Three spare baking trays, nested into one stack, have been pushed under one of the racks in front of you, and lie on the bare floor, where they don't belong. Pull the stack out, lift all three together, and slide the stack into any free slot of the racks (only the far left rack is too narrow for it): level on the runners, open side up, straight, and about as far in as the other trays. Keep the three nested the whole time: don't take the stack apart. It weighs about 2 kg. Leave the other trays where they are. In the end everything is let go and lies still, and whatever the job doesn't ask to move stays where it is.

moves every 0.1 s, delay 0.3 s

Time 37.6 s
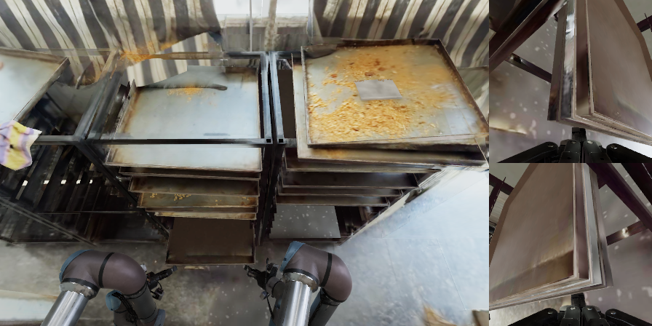C558 R495847306435558550567574500001 L406848305564558550567426501001

R501498534 L500499535
R501498535 L500499535
R501498535 L500498535
R500498535 L500498535
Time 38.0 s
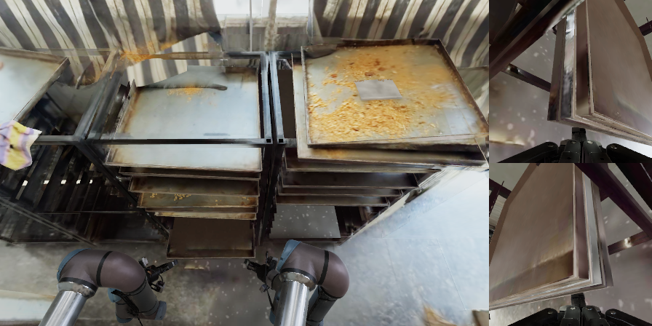C558 R495847314435558550567574500001 L406848313564558550567426501001

R500498535 L500498535
R500498534 L500498535
R500498534 L500498535
R501498534 L500498535
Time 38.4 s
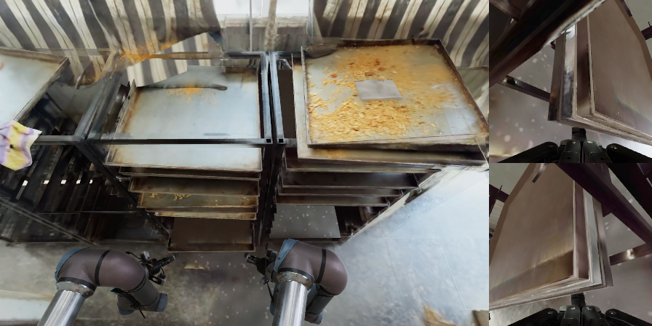C558 R495847322435558550567574500001 L406848321564558550567426501001

R501498533 L500498534
R501498532 L500498533
R500498529 L500498529
R500499525 L500497526
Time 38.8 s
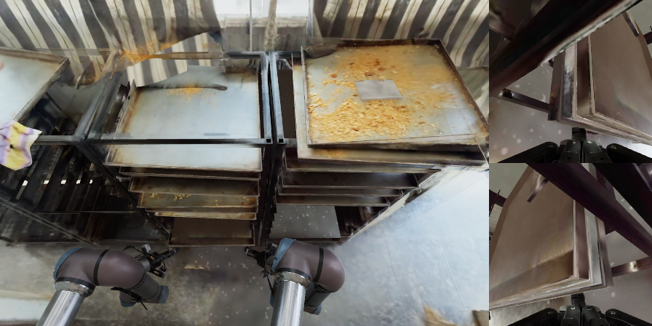C558 R495847329435558550567574500001 L406848328564558550567426501001

R500498520 L500497520
R500498515 L500497515
R501498511 L500497511
R501498507 L500498507
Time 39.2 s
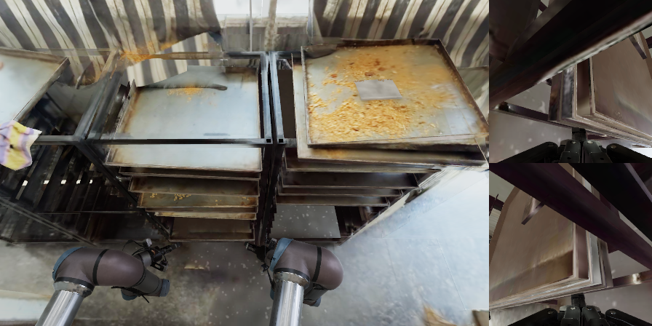C558 R495848336435558550567574500001 L406848335564558550567426501001

R501498505 L500498505
R500498503 L500498504
R500498503 L499498503
R500498502 L499498503
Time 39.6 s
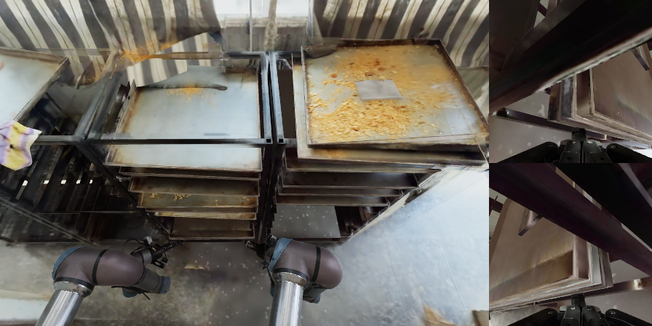C558 R495848338435558550567574500001 L406848337564558550567426501001

R500499502 L499498502
L500498501
hold
hold
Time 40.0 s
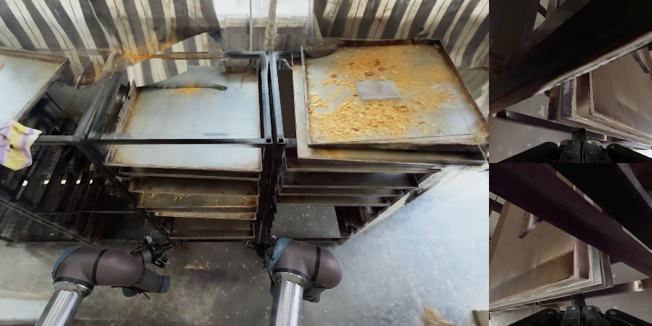C558 R495847339435558550567574500001 L406848338564558550567426501001

hold
hold
hold
R500500495500500500514 L500501495500500500514
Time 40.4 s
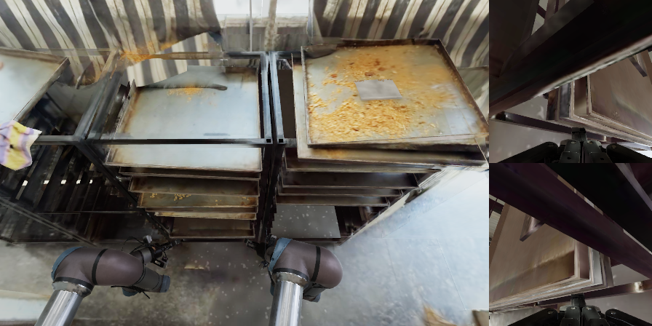C558 R495847339436558550567574501001 L406847338564558550567426500001

R500499490500500500505 L500500491500500500505
R501497480500500500518 L499498481500500500517
R503495470500500500518 L498496471500500500517
R508487462498498500531 L492488462498501500528
R514479456497497500531 L487480456497503500533
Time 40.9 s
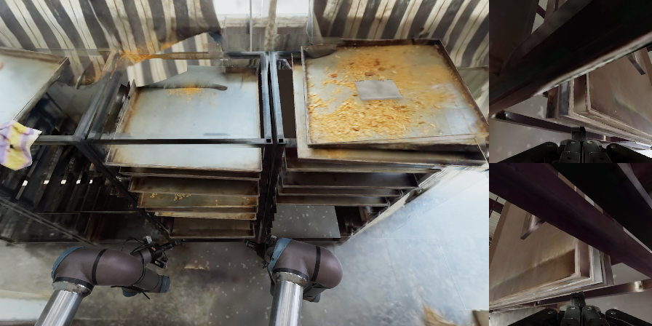C558 R495847339436558550567574501001 L406847338564558550567426500001

R521470449496495500540 L479471450496504500540
R526463444495494500540 L473464445495505500540
R527462446495494500540 L472463447495505500540
R526463450495495501540 L473464450495505500540
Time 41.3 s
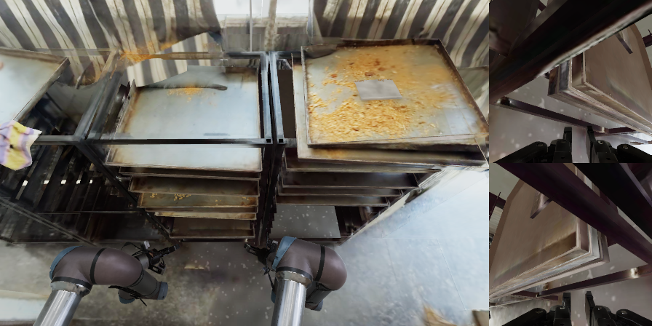C558 R496845332435558549567574500019 L405845331564558549567426501018

R520470460496496501539 L479471460496504500534
R515476469497497501531 L484478469497503500530
R510484480498498500523 L490486480498502500518
R506490488499499500512 L494492488499502500509
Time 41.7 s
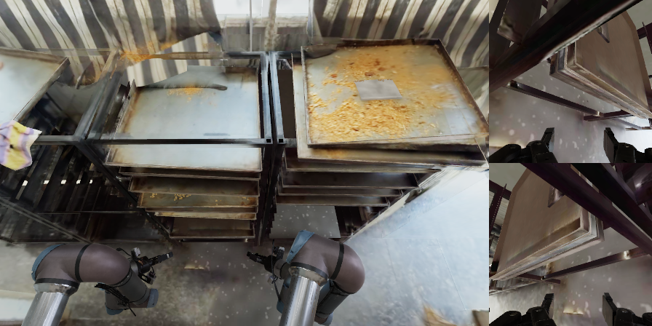C558 R503836318433561543567574500061 L398836317566561544567426501063

R503495494 L496496494
R502498497 L498498497
R501499498
hold
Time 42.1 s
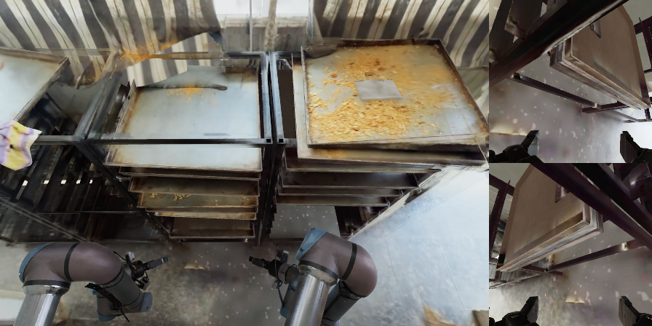C558 R506832312432561540567574500088 L395832311567561541567426501088

hold
hold
hold
hold
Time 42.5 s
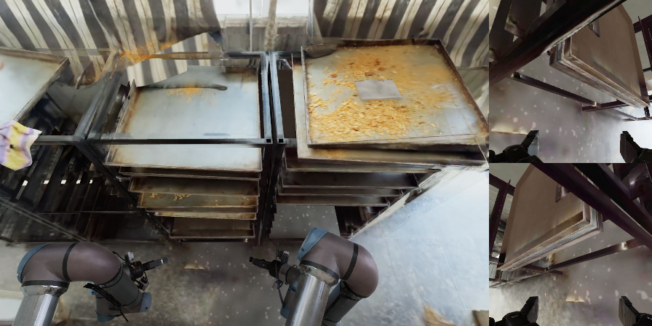C558 R506831311432561540567574500088 L395831310568561541567426500088

hold
hold
hold
hold
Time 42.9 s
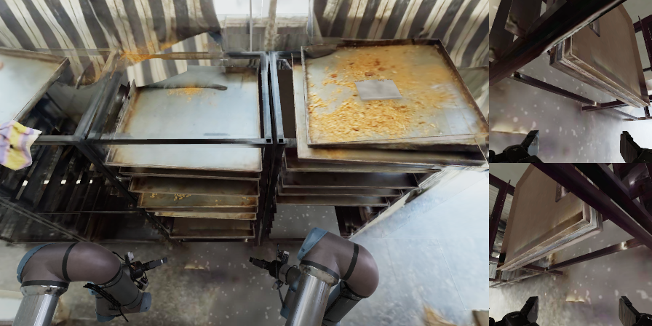C558 R507831311432561540567574500088 L395831310568561541567426500088

hold
hold
hold
hold
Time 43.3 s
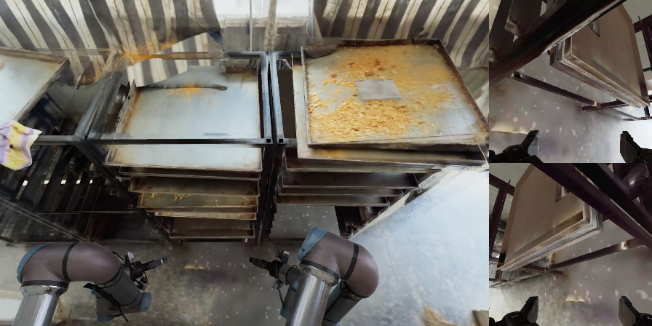C558 R507831311432561540567574500088 L395831310568561541567426500088

hold
hold
hold
hold
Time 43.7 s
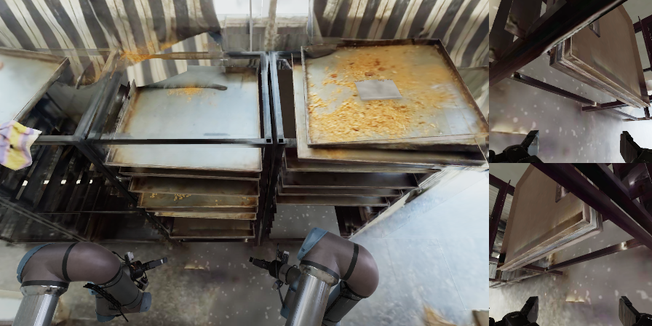C558 R507831311432561540567574500088 L395831311568561541567426500088

done
